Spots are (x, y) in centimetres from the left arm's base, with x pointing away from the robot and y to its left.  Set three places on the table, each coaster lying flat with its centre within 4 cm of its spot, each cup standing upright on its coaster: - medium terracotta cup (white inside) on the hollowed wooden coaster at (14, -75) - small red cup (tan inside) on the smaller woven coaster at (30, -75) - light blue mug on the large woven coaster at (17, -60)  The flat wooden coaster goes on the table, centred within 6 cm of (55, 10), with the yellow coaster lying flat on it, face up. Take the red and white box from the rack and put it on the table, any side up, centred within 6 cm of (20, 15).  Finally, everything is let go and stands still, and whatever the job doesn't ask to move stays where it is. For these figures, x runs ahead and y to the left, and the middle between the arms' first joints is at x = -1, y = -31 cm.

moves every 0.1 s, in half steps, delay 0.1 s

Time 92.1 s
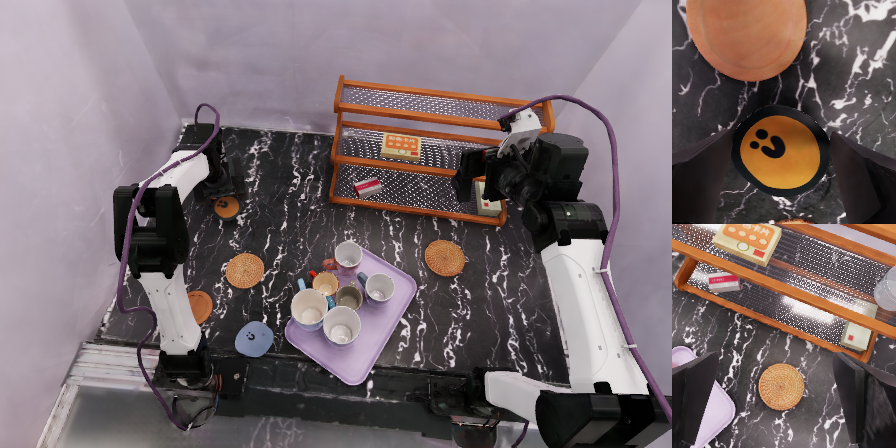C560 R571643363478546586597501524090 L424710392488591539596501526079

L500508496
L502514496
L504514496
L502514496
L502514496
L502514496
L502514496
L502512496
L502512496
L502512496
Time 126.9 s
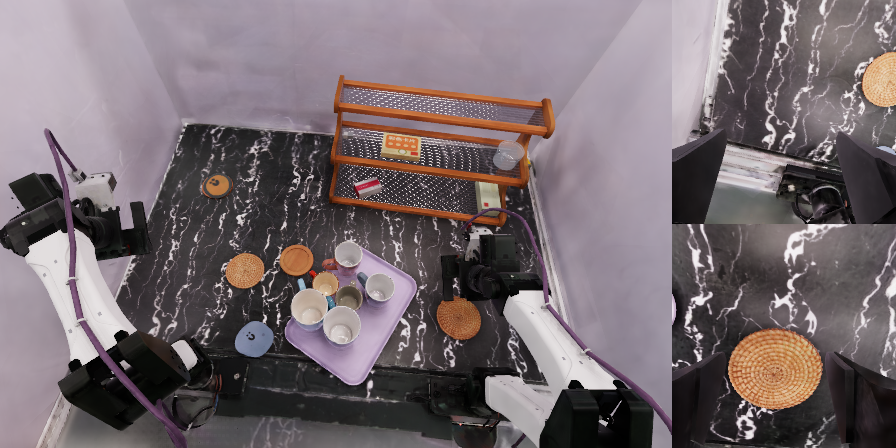C560 R577705327497587549600501506079 L394668332491585551598500519089

R427452518492486501512
R425478517488486499509
R448496506488494497500
R447494517492494497500
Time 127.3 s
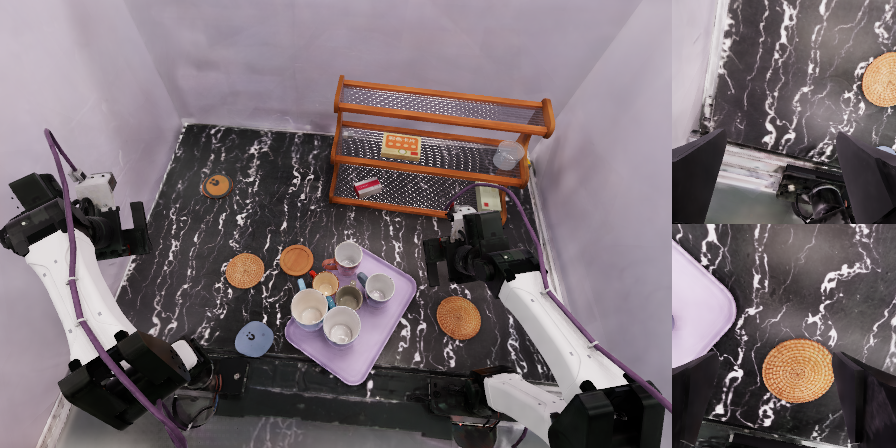C560 R566694332490587549598502517090 L394668332491585551598500519089

R442492523496494498500
R427492532496490498500
R438496527498492498500
R438498525498492498500
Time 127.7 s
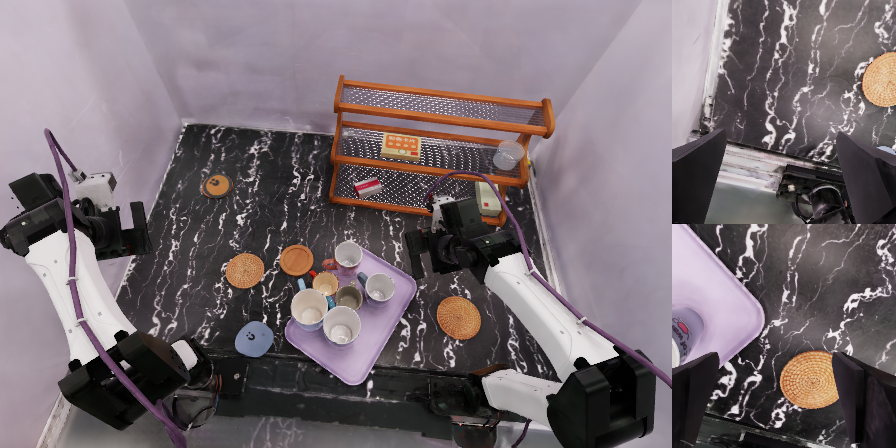C560 R555691337485588546596502527090 L394668332491585551598500519089

R434498528498492498500
R419496533500488498500
R434500526500492498500
R434504522500492498500
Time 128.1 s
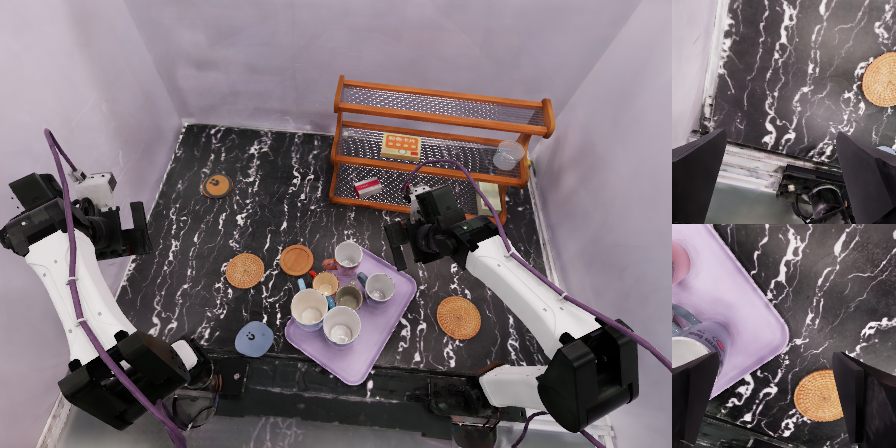C560 R546690341482588545594502533090 L394668332491585551598500519089

R432502526500492498500
R415500533500488498500
R430506524500490498500
R431510518500490496500
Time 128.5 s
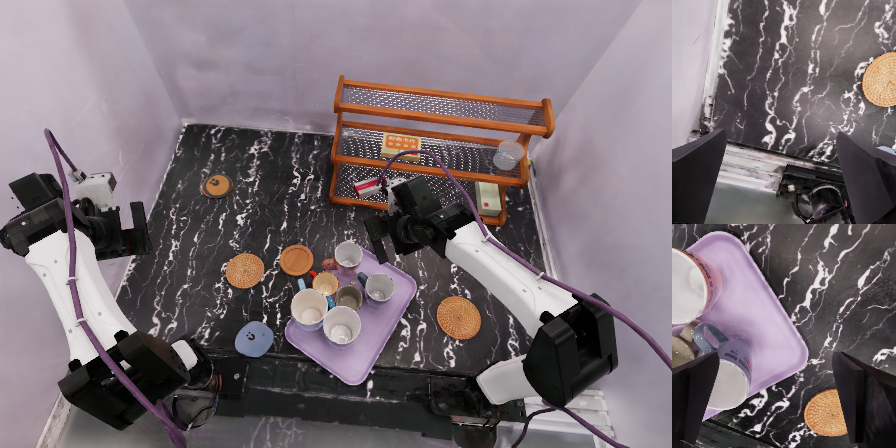C560 R533688346478587544591502542090 L394668332491585551598500519089

R429512514500490496500
R412508524500486498500
R427512516500490498500
R429516512498490498500
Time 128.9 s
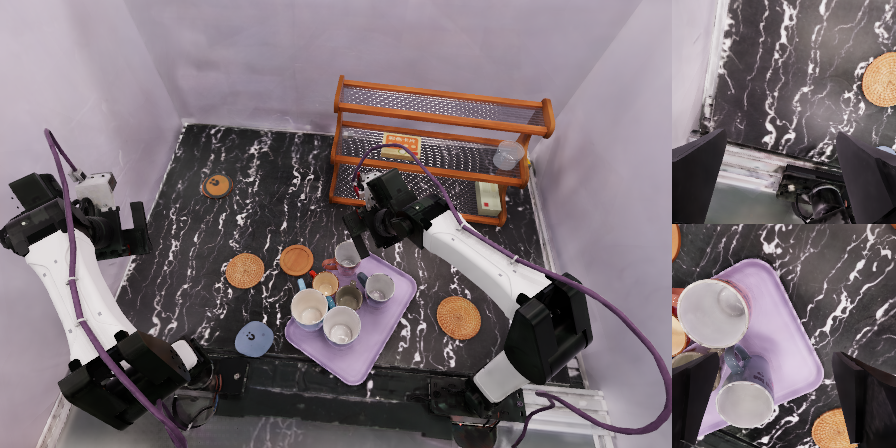C560 R523688349475587543588502548090 L394668332491585551598500519089

R427518510498488498500
R409516516500484498500
R422520509500486498500
R424524503498486496500
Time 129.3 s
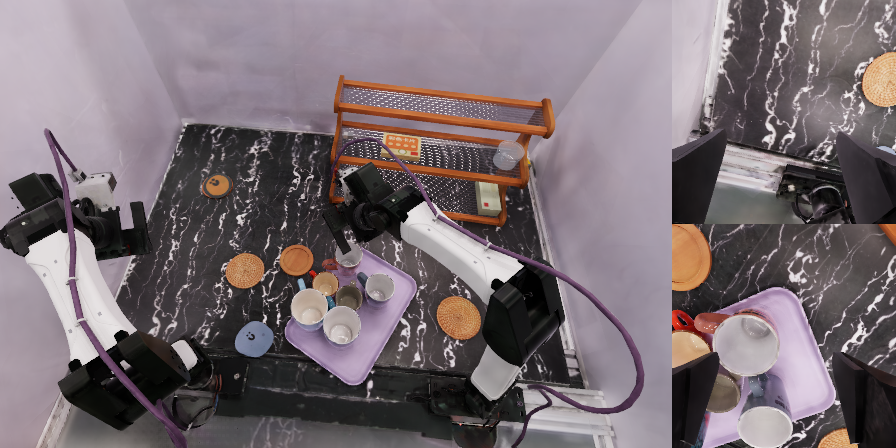C560 R512689352471586542584502554090 L394668332491585551598500519089

R424526503498484496500
R406524508500482498500
R424526503500484498500
R425532494498482496500
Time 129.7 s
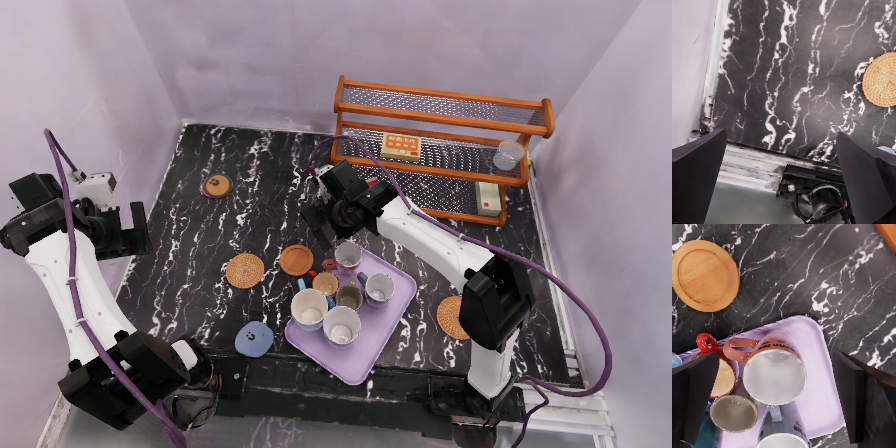C560 R501690355468586540580502560090 L394668332491585551598500519089

R423532495498482496500
R406530500500480498500
R421532495500482498500
R425544488498480496500
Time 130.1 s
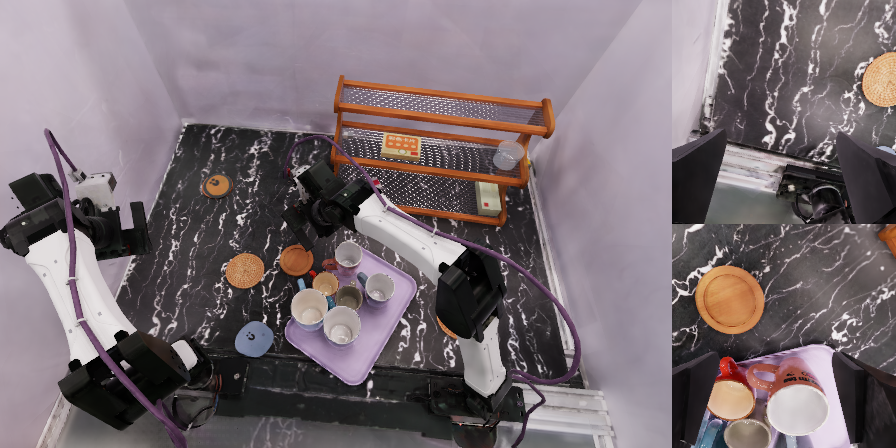C560 R489692356465585538575501566090 L394668332491585551598500519089

R429550488498480496500
R413552495500476498500
R429548490498480496500
R442558485498484496500
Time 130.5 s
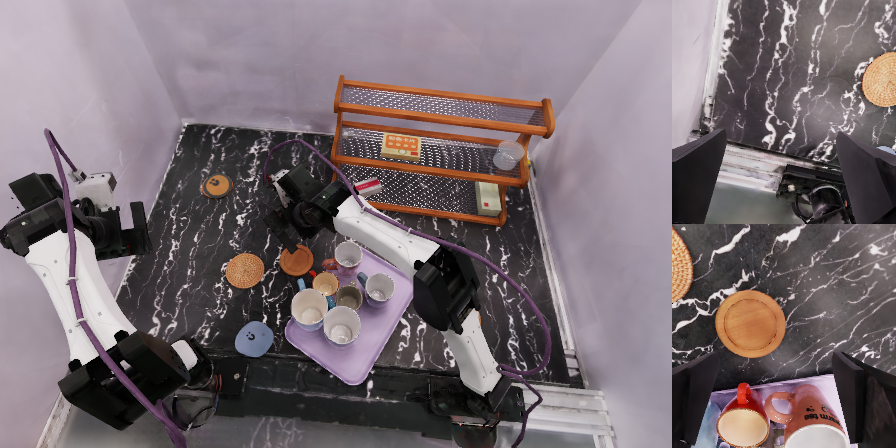C560 R479697357462585535569501572090 L394668332491585551598500519089

R458562484498490496500
R465562489498492498500
R461562491500494498500
R463552493
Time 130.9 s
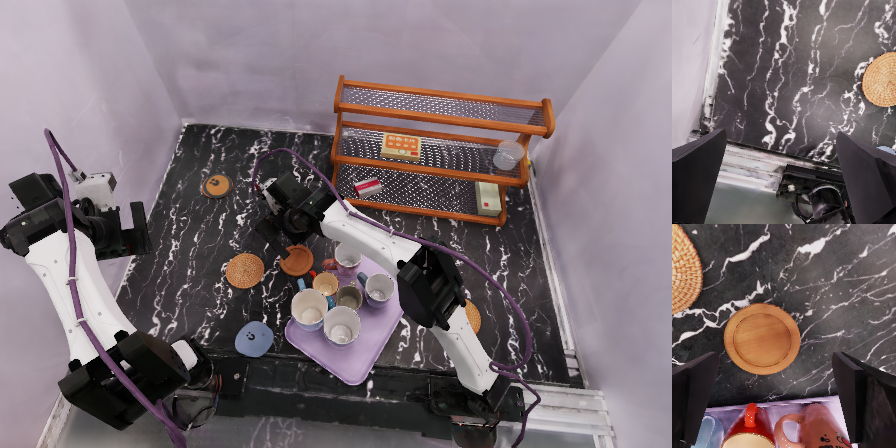C560 R474703356462587532566501575090 L394668332491585551598500519089

R467544493
R469532495504496504500
R474528496504496504500
R478536496
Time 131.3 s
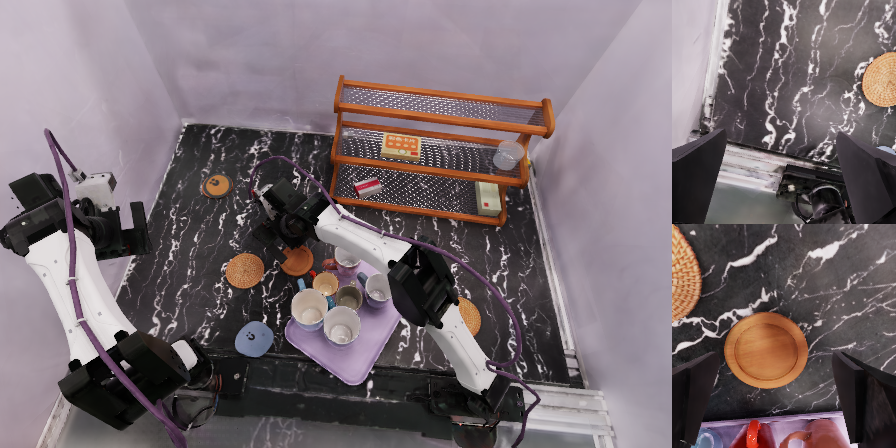C560 R472708356461587532565501576090 L394668332491585551598500519089

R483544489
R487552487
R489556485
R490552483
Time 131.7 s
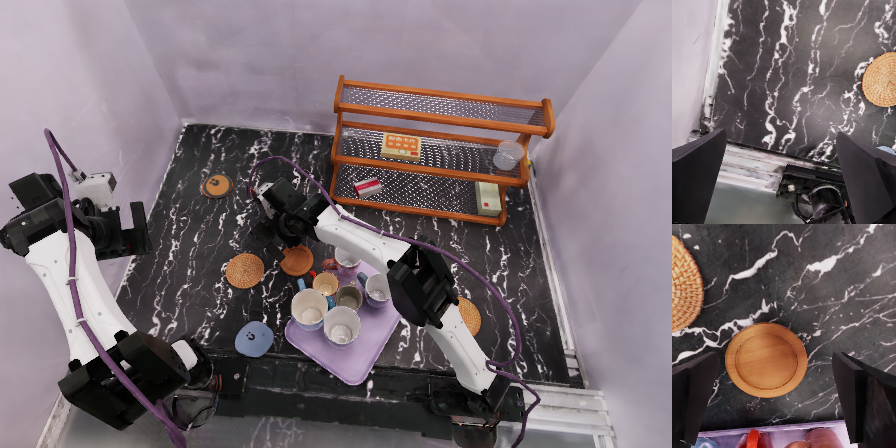C560 R471708358460585533565501576090 L394668332491585551598500519089

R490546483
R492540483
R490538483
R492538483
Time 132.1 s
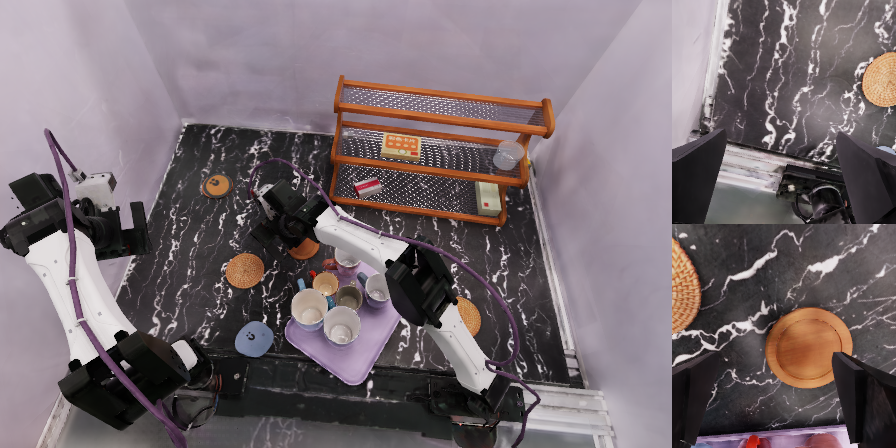C560 R470709358460585533565501576090 L394668332491585551598500519089

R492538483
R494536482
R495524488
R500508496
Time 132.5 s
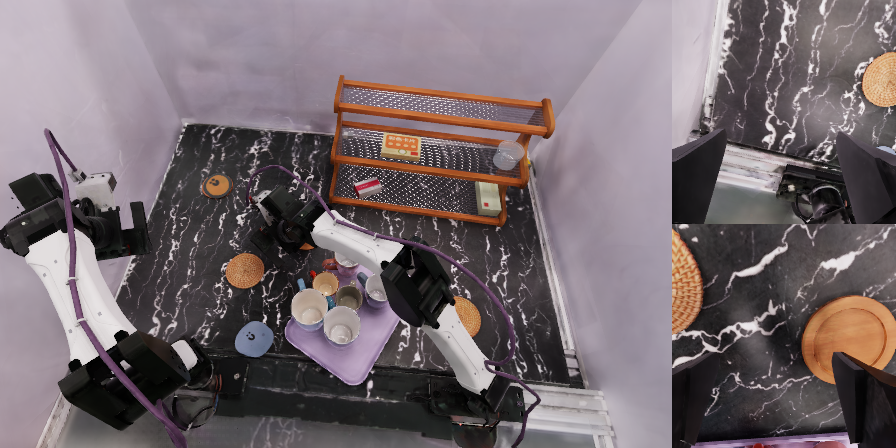C560 R470714355461586531564501577090 L394668332491585551598500519089

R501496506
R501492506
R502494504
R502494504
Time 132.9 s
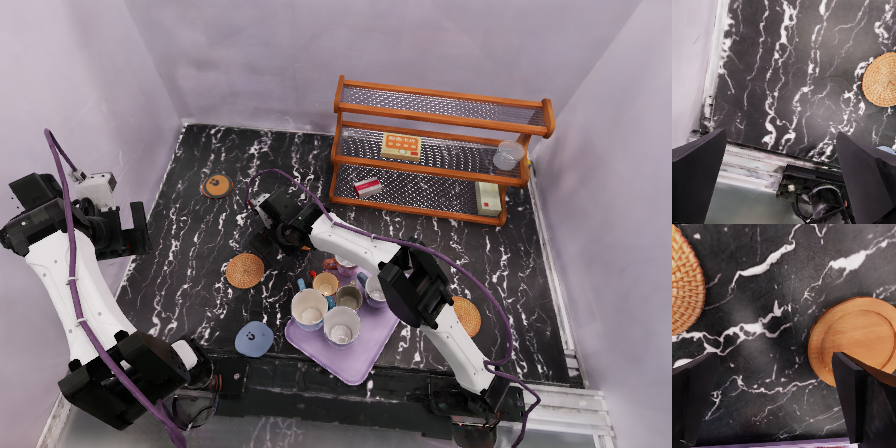C560 R469715355460586531563501577090 L394668332491585551598500519089

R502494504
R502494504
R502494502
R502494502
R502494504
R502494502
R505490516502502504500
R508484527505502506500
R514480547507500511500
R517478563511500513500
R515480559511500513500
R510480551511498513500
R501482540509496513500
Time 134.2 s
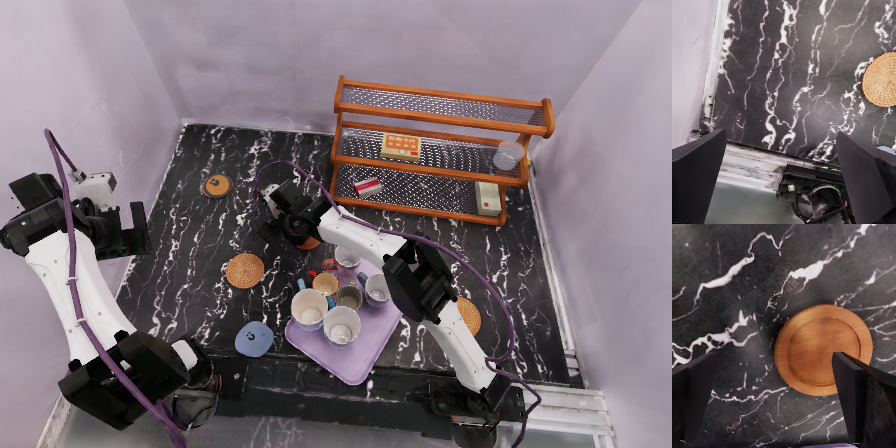C560 R473714363459584535565501576090 L394668332491585551598500519089

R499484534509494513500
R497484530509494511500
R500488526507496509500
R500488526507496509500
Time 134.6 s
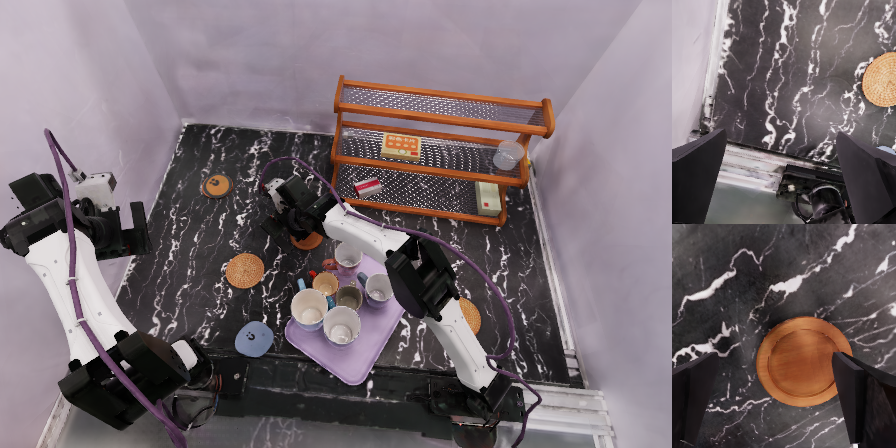C560 R473714367455581537565501576090 L394668332491585551598500519089

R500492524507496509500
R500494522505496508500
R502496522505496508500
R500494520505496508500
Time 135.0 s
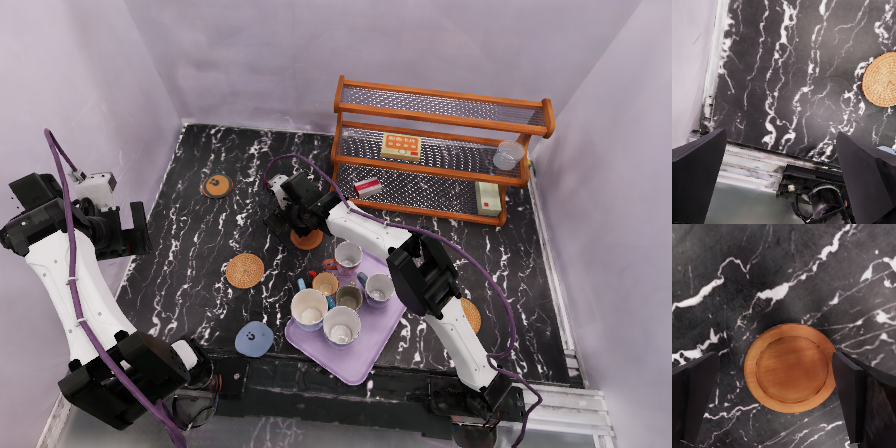C560 R474714370453580538565501576090 L394668332491585551598500519089

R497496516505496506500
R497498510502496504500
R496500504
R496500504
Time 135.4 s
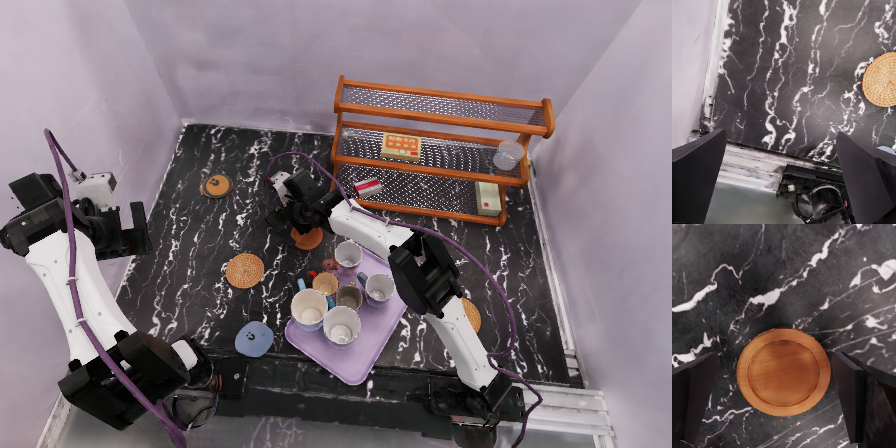C560 R474713372452578539564501577090 L394668332491585551598500519089

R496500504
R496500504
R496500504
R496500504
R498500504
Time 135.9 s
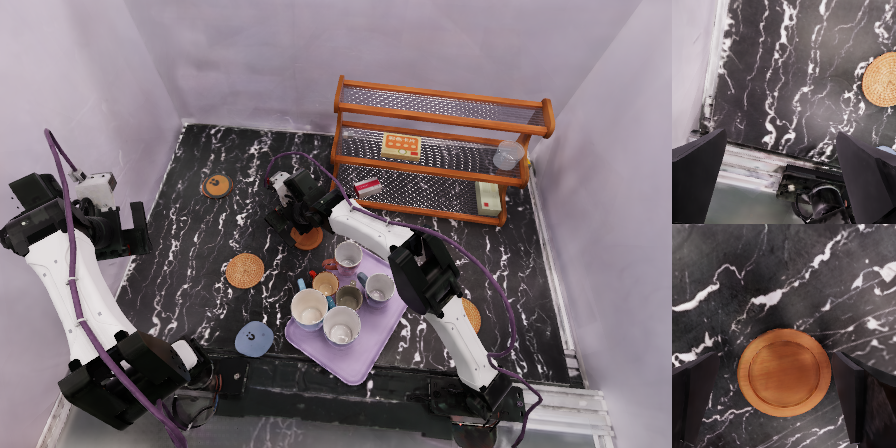C560 R474713372451578539563501577090 L394668332491585551598500519089

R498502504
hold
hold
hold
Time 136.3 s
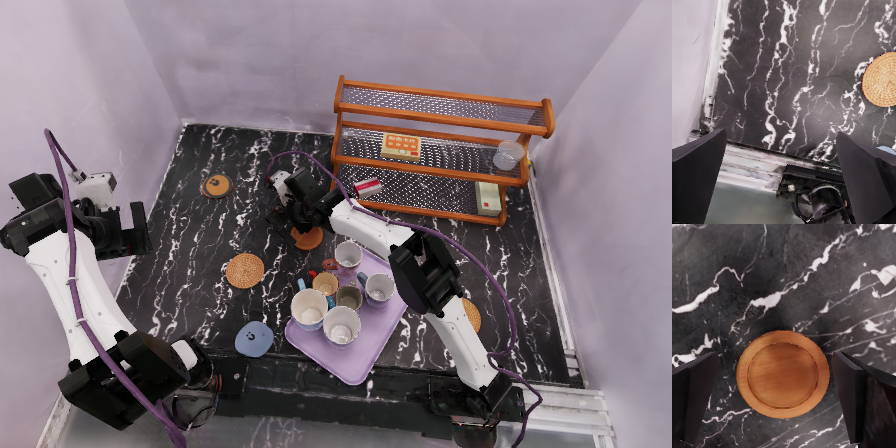C560 R474713372451578539563501578090 L394668332491585551598500519089

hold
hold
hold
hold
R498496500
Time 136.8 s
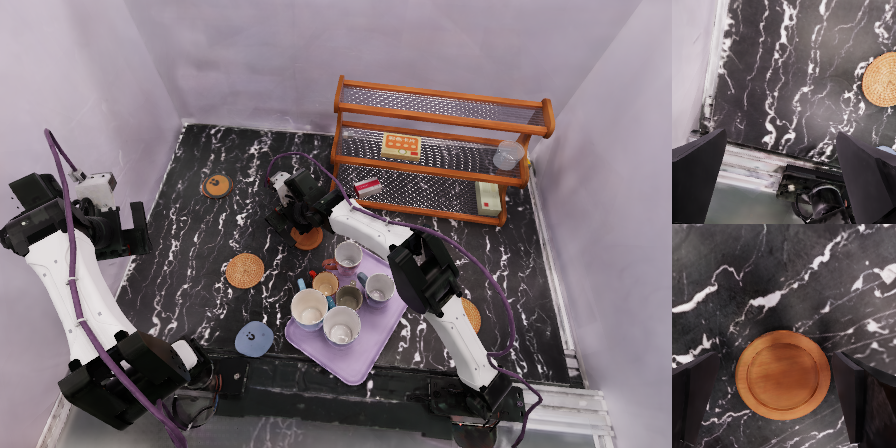C560 R474714372451578539563501578090 L394668332491585551598500519089

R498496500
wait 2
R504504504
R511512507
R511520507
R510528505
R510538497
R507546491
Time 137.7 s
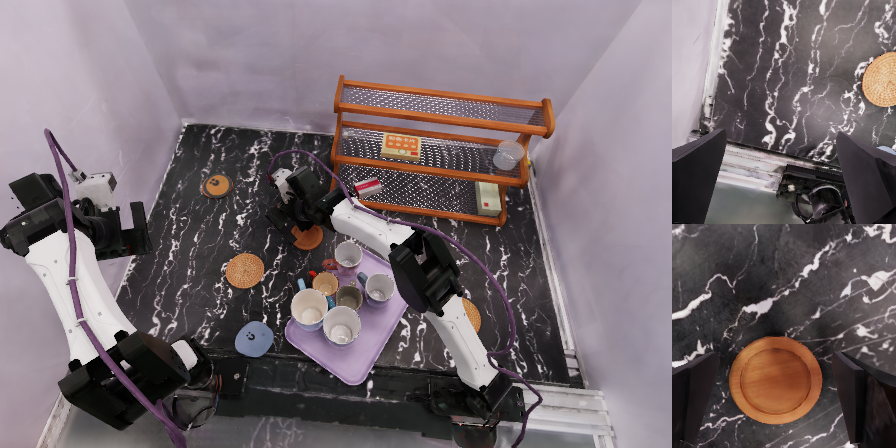C560 R474713375450576541564501577090 L394668332491585551598500519089

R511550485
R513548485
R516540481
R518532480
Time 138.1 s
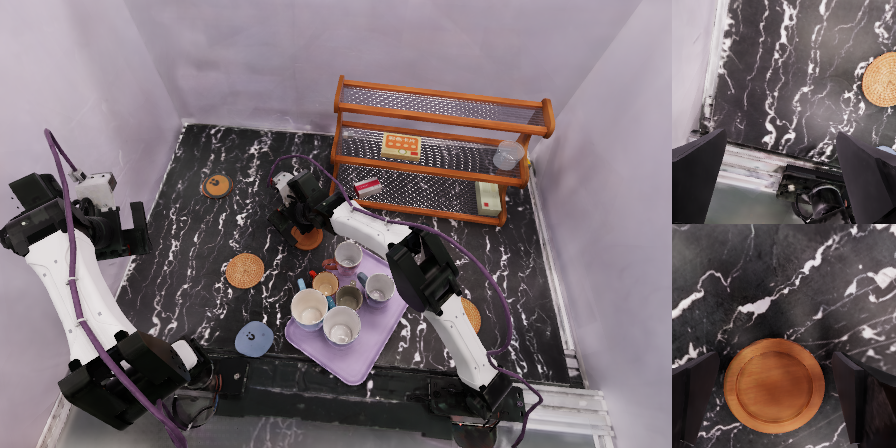C560 R475717374450577540564501577090 L394668332491585551598500519089

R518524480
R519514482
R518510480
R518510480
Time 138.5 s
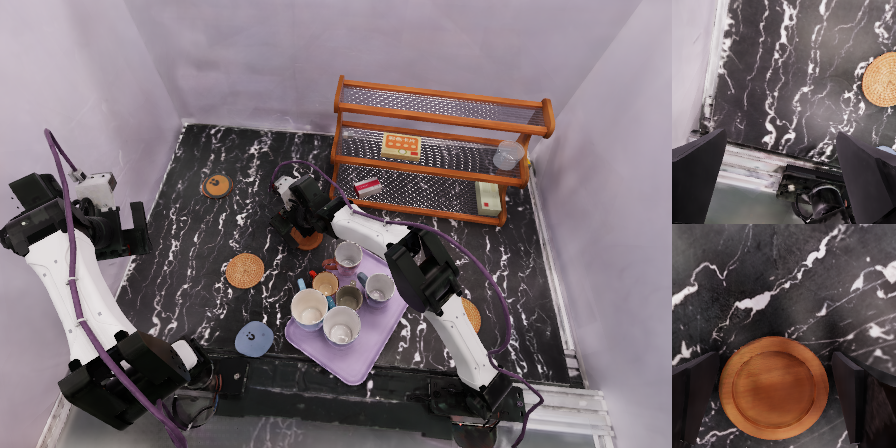C560 R475720374449576541563500577090 L394668332491585551598500519089

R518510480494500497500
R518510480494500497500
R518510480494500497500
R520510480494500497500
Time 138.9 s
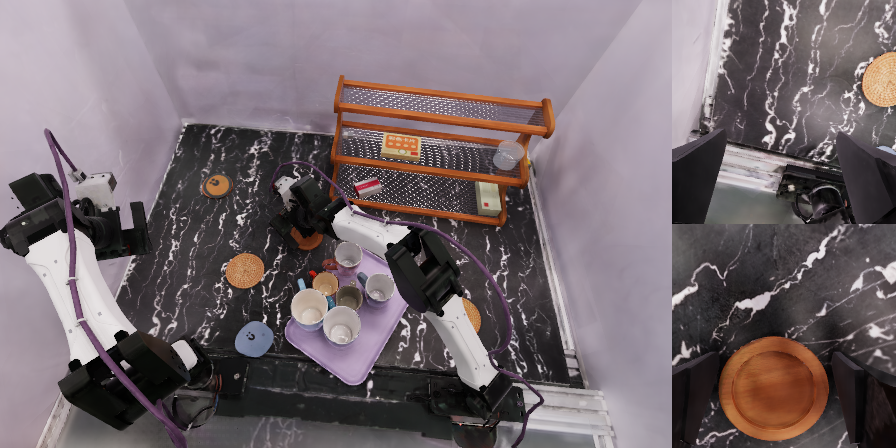C560 R475719374449575542563500578090 L394668332491585551598500519089

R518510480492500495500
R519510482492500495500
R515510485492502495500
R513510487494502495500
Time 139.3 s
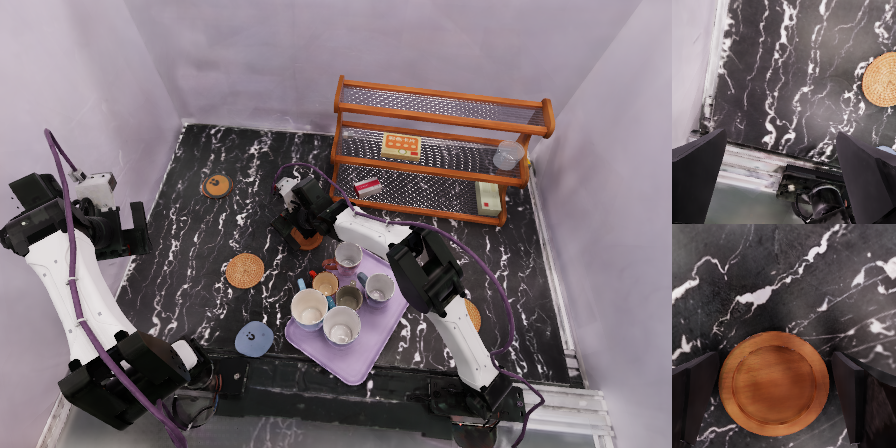C560 R476719373448575541563500578090 L394668332491585551598500519089

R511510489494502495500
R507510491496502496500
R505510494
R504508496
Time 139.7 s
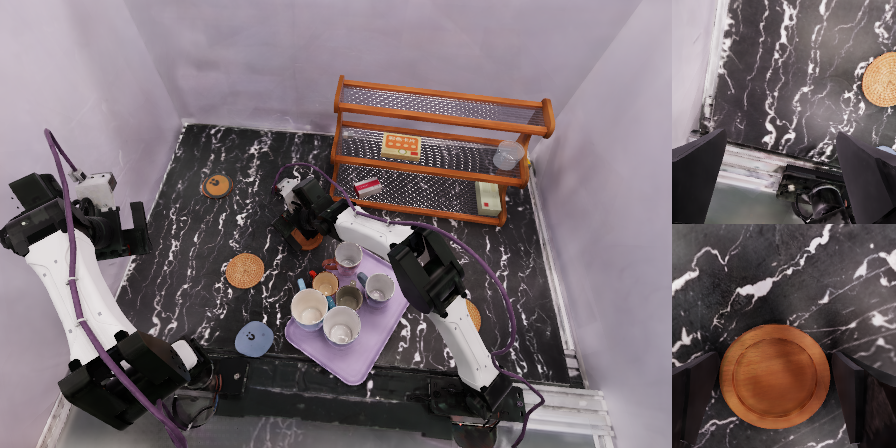C560 R477719372449576540563501578090 L394668332491585551598500519089

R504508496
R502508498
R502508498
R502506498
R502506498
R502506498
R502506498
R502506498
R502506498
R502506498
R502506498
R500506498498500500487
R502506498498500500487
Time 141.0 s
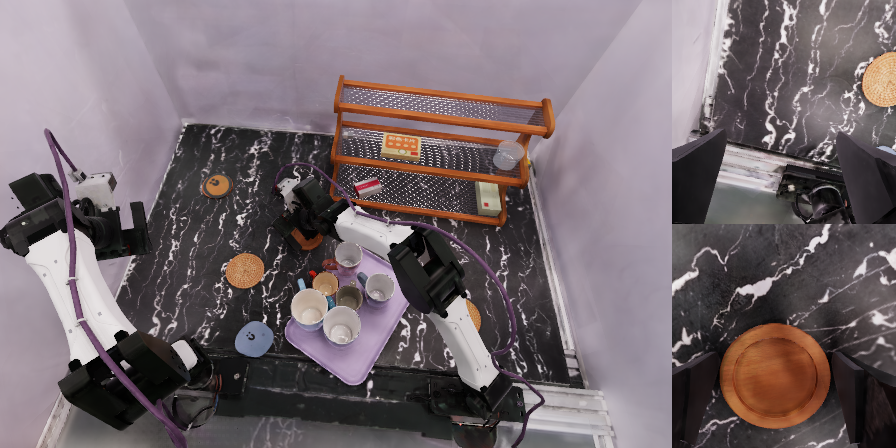C560 R477719372450576540563501578089 L394668332491585551598500519089

R500506498498500498490
R500506496498498500492
R500506496498498500492
R500506496498498500492
R500492496
R500478496
R500450496
R500422496
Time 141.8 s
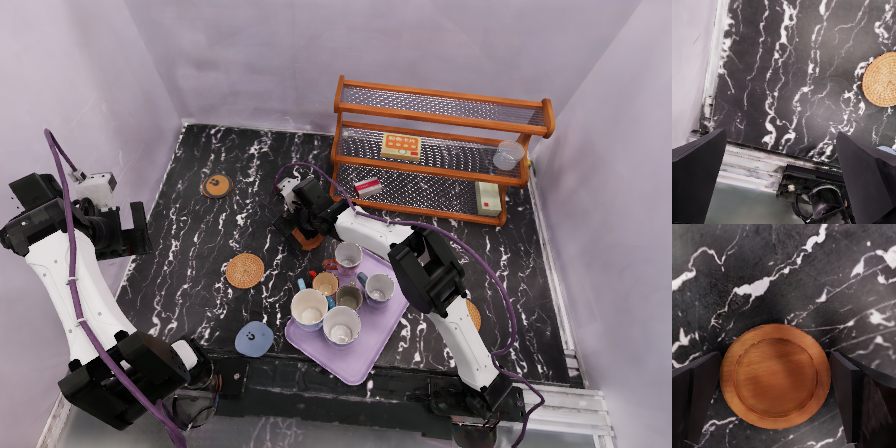C560 R477720372450577540564501577086 L394668332491585551598500519089

R498424500
R491424509506498503490
R482426520513498509490
R476426526515498513490
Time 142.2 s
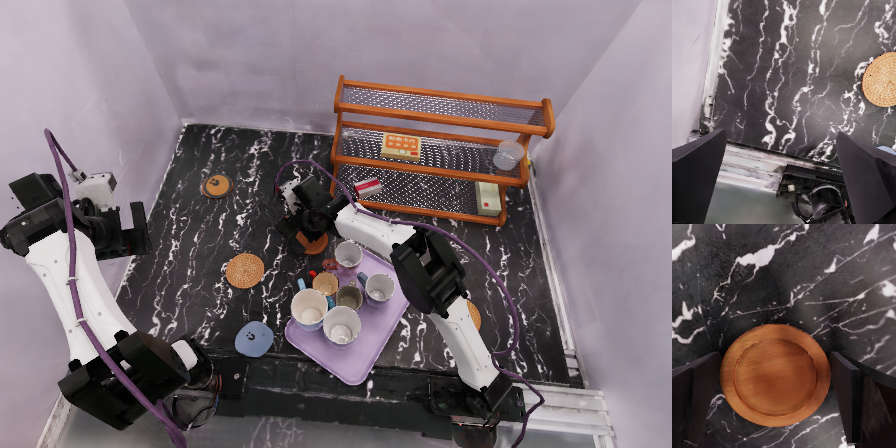C560 R481719368455583534564503577086 L394668332491585551598500519089

R475424530517498515490
R473426530519498514490
R471426533519496514490
R471428533521496516490
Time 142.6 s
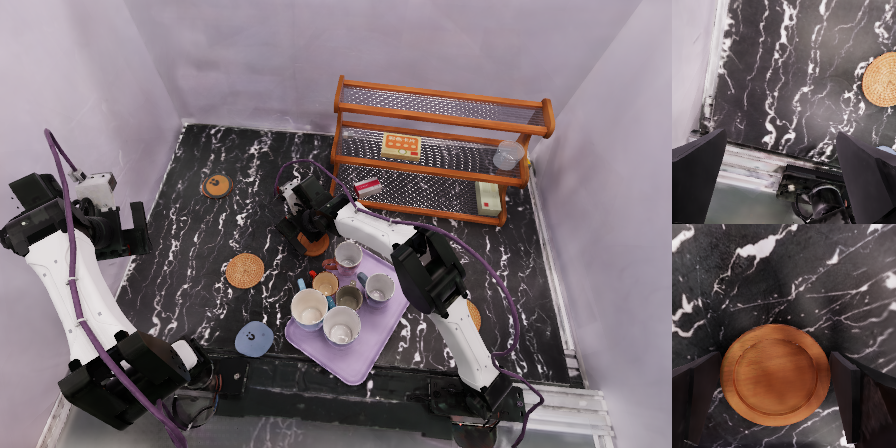C560 R481719367457584533564504576086 L394668332491585551598500519089

R471432533519498514490
R478450524517498513490
R484474519511498507490
R493502509506498501490
